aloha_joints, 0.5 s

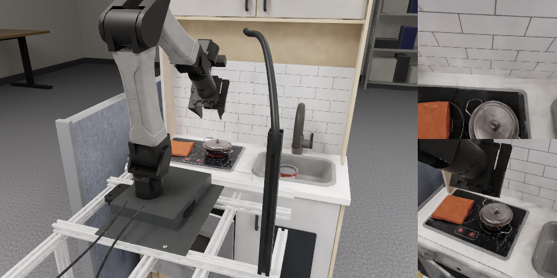R joints -6 82 46 -6 -6 -6, 369 -23 213, 75 2 -66, 5 -100 2, 60. Camera -578 -332 554, 87 29 -39, 32 -95 0
[-0.097, 1.425, 0.806, -0.105, -0.099, -0.107, 0.81]

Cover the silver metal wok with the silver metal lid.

[-0.078, 1.392, 0.806, -0.247, -0.057, -0.054, 0.80]
